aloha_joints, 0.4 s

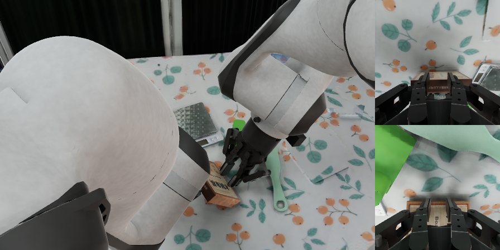R joints 6 12 6 -149 52 144 -13, 364 -106 34, -18 46 -87, -92 -39 -1, 26. L joints 22 -10 -70 -159 -94 165 -116, 317 -10 101, 20 -38 -90, 92 39 4, 30. Camera -120 40 858, 61 -6 -79, -11 -99 0
[0.379, -0.177, -1.218, -2.778, -1.649, 2.886, -2.026, 0.35, 0.105, 0.202, 0.102, -2.604, 0.905, 2.506, -0.236, 0.30]

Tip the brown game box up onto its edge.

[0.392, -0.140, -1.242, -2.746, -1.559, 2.920, -2.125, 0.35, 0.105, 0.202, 0.102, -2.604, 0.905, 2.507, -0.236, 0.30]
